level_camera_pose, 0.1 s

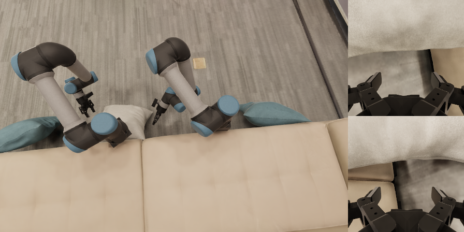R -152 1362 387, -47 66 -58, 9 70 71, 85. L -652 1369 447, 34 65 -68, -9 -70 -71, 85. Camera 1534, 0 95 30, 100 0 0
R462840347453566442509570571085 L337842362534565432491430429085

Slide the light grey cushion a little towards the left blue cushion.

R460845343453566442509569572085 L338847358534565432491430429085
